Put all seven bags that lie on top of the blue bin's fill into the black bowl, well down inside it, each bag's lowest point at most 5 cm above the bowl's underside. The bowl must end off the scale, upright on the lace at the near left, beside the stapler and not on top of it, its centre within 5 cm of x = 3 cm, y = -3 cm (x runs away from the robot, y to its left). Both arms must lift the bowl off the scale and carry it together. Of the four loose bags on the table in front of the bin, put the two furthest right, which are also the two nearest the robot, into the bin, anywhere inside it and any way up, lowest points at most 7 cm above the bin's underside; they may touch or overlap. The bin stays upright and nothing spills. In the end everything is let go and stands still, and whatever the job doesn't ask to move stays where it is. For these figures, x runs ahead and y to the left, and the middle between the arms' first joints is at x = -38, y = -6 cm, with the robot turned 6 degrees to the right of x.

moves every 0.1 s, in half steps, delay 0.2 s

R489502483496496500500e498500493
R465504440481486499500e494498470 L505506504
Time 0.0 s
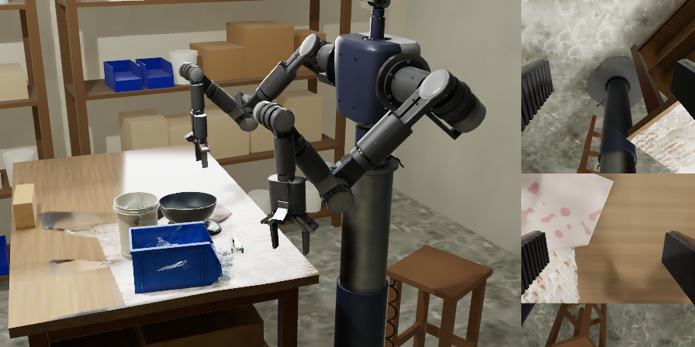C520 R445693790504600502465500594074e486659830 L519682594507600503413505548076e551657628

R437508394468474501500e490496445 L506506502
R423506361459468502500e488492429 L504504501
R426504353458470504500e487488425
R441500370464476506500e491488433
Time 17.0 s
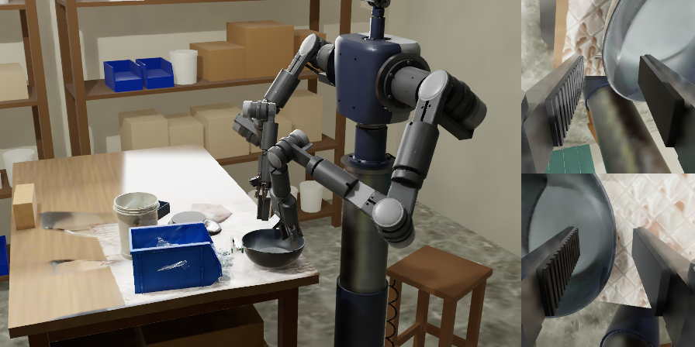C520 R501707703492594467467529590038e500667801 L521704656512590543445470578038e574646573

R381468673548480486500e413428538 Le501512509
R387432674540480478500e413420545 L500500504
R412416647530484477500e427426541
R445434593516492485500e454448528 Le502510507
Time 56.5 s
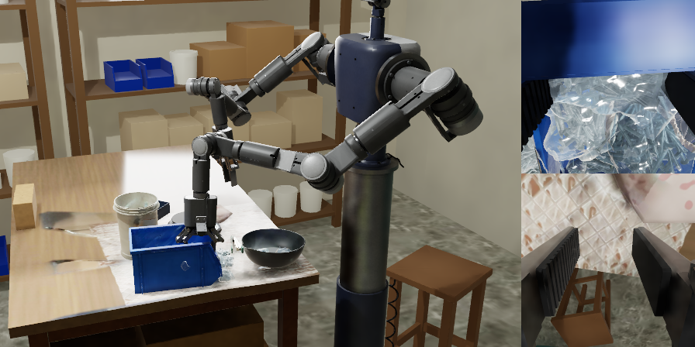C520 R474693749514599506449502586038e479649811 L457715641496599488402494482066e536635623

L497474501
L497476508
L498474512
L495472513e492480499
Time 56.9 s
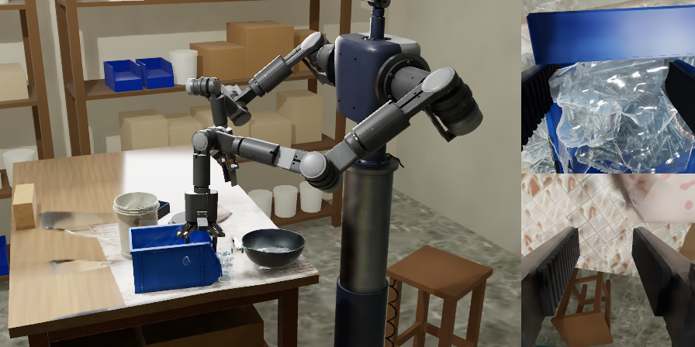C520 R474693749514599506449502586038e479649811 L458711641497599488402495482066e535634622

L495472513e490478498
L494472511
L497478509
L498488506
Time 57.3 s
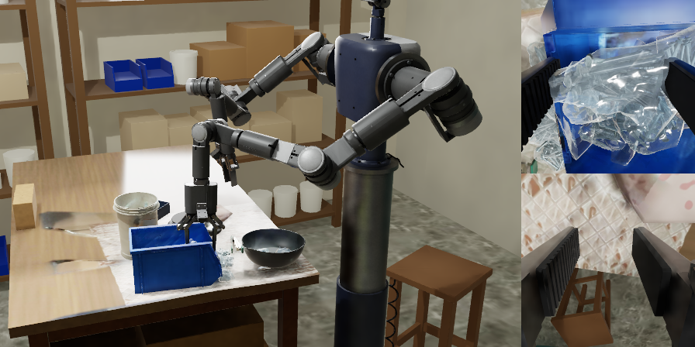C520 R474693749514599506449502586038e479649811 L457706644497599489402495481066e534631622

L499496502
hold
hold
hold
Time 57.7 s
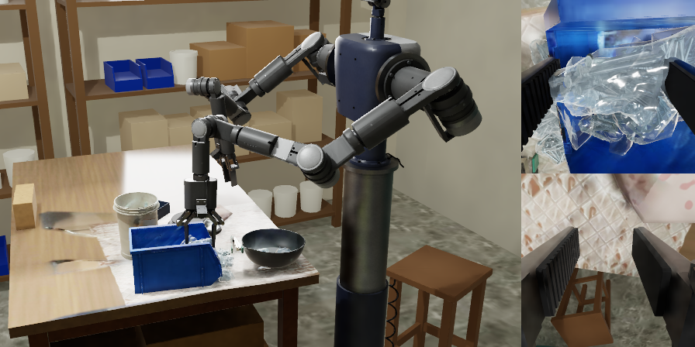C520 R474693749514599506449502586038e479649811 L457703645497599488402494482066e534630623

hold
L512502515501502498500e500506504
L545512557505506493500e508526514
L589522605507510488500e518552526
L629526637510512484500e531572537
L652518648512514485500e540582542
L662508639512516485500e545582546
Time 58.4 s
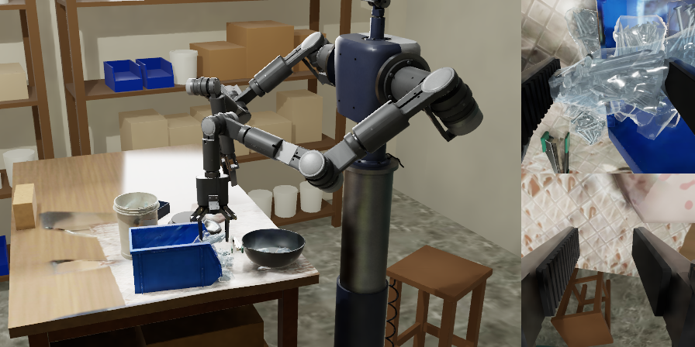C520 R474693749514599506449502586038e479649811 L470705659502600491401501485066e536637626

L653498616511516487500e545572546
L625492584509514488500e537556537
L578494550507508494500e524534526
L530498522e511514510
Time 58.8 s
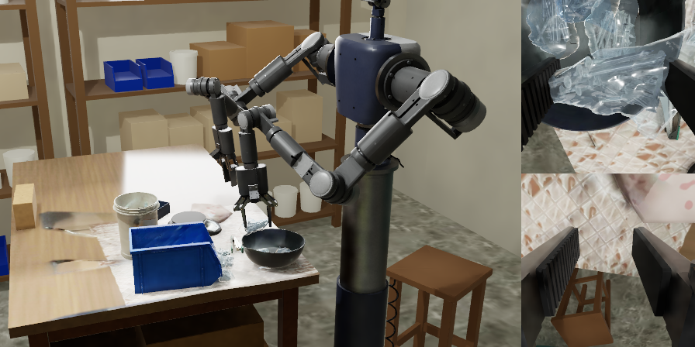C520 R474693749514599506449502586038e479649811 L501706684512599497401512495066e544651634

L509500505
hold
hold
hold
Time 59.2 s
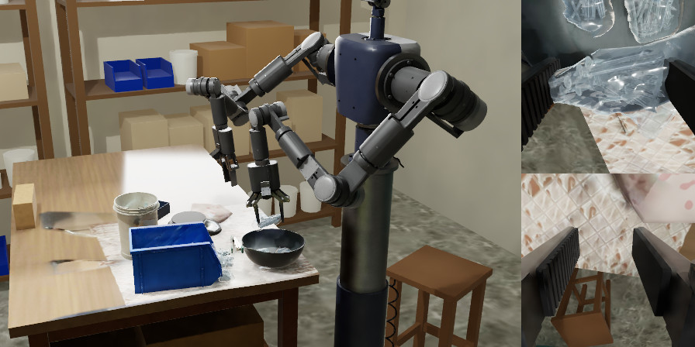C520 R474693749514599506449502586038e479649811 L508705689513599499401513498066e547655637

L500512500
L500524500
L500530500
L501530498e518522515
L503524499e520522520
